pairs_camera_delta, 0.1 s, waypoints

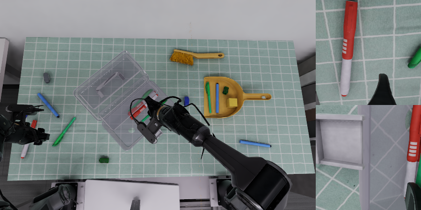R -17 27 783, -29 -5 95, -62 -75 -23, 10. L -426 111 739, -5 24 97, 100 8 3, 49. Camera 868, 6 -21 -98

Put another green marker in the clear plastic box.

R: position x=-1 y=-1 z=+0 rotation rx=+0.3 ry=-0.2 rz=-0.1 grip=-10 | L: position x=-49 y=+7 z=+10 rotation rx=+0.8 ry=+1.3 rz=+6.0 grip=+1
